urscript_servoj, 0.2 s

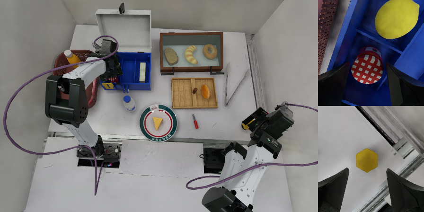R joints -39 31 24 -36 3 4, 149 -435 107, 51 -50 -70, -70 -72 0, 66. L joints -8 106 70 -31 -17 -31, 394 293 60, 40 27 -88, 46 -88 -6, 60. Camera -26 25 839, 31 0 -95, 5 -100 2
servoj([-0.6728, 0.5495, 0.4150, -0.6359, 0.0604, 0.0725]) # right
rq_move(60) # right
servoj([-0.1450, 1.8501, 1.2290, -0.5472, -0.3034, -0.5326]) # left
rq_move(78) # left

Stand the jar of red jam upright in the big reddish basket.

servoj([-0.1450, 1.8501, 1.2286, -0.5466, -0.3032, -0.5336]) # left
rq_move(196) # left
